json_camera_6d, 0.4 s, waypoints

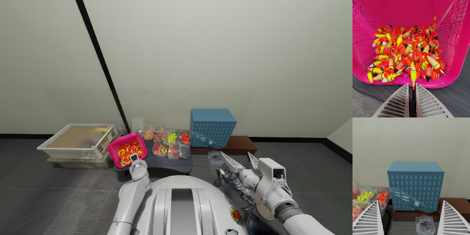R 287 181 496, 0 -26 97, 100 1 0, 119. L -297 331 760, -42 15 90, 84 -32 45, 10. Base. Camera 745, 0 -81 -59
{"right": {"position": [0.287, 0.181, 0.496], "rotation": [0.004, -0.966, -0.260, 1.000, 0.005, -0.004], "gripper": 0.119}, "left": {"position": [-0.297, 0.331, 0.760], "rotation": [-0.353, -0.935, -0.013, 0.835, -0.322, 0.446], "gripper": 0.010}, "base": [0.000, 0.000, 0.000]}

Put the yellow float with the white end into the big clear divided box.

{"right": {"position": [0.288, 0.181, 0.497], "rotation": [0.004, -0.966, -0.259, 1.000, 0.005, -0.004], "gripper": 0.119}, "left": {"position": [-0.299, 0.331, 0.764], "rotation": [-0.353, -0.935, -0.013, 0.835, -0.322, 0.446], "gripper": 0.010}, "base": [0.000, 0.000, 0.000]}
